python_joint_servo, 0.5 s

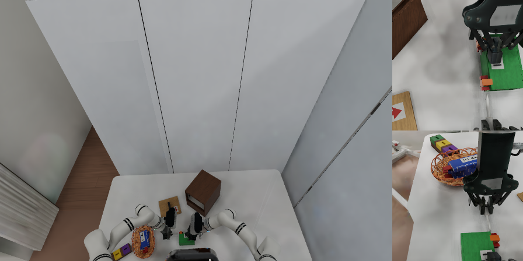R joints 35 114 -115 -67 -112 -61 115, 306 38 61, 1 63 -77, 100 -1 1, 0. L joints -42 -93 130 75 111 68 -129, 318 138 44, -1 -24 -97, -100 2 0, 9. Camera -48 -35 1271, 69 -1 -72, -4 -100 -3
right.servo_j([0.617, 1.985, -2.002, -1.175, -1.954, -1.066, 2.008])
right.gripper.move(0.000)
left.servo_j([-0.741, -1.618, 2.264, 1.301, 1.942, 1.185, -2.245])
left.gripper.move(0.009)

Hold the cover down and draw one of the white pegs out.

right.servo_j([0.629, 1.969, -2.032, -1.166, -1.945, -1.056, 2.021])
left.servo_j([-0.712, -1.645, 2.276, 1.221, 1.947, 1.131, -2.177])
left.gripper.move(0.000)
